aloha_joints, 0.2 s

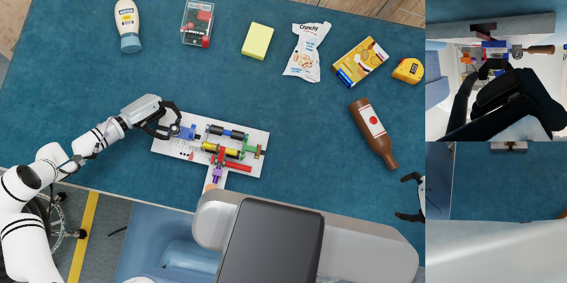R joints 31 -37 -14 -105 -77 59 25, 333 -422 191, 4 57 -82, 100 -6 0, 71, tips -32 60 139, -36 144 137, -30 80 72, -46 83 67, -64 89 60. L joints -44 -95 7 -47 96 60 -66, 416 160 73, -28 -93 -24, 96 -29 1, 55, tips 35 66 137, 39 136 135, 32 81 71, 49 85 65, 65 90 57. Camera 194 1 1125, 19 4 -98, 20 -98 0
[-0.772, -1.651, 0.119, -0.829, 1.672, 1.050, -1.153, 0.57, 0.035, 0.066, 0.137, 0.039, 0.136, 0.135, 0.032, 0.081, 0.071, 0.049, 0.085, 0.065, 0.065, 0.090, 0.057, 0.540, -0.653, -0.245, -1.834, -1.337, 1.037, 0.429, 0.74, -0.032, 0.060, 0.139, -0.036, 0.144, 0.137, -0.030, 0.080, 0.072, -0.046, 0.083, 0.067, -0.064, 0.089, 0.060]

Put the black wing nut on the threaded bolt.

[-0.773, -1.652, 0.118, -0.828, 1.672, 1.050, -1.152, 0.79, 0.035, 0.065, 0.138, 0.039, 0.136, 0.135, 0.032, 0.081, 0.071, 0.049, 0.085, 0.065, 0.065, 0.090, 0.057, 0.540, -0.653, -0.245, -1.834, -1.337, 1.037, 0.429, 0.78, -0.032, 0.060, 0.139, -0.036, 0.144, 0.137, -0.030, 0.080, 0.072, -0.046, 0.083, 0.067, -0.064, 0.089, 0.060]
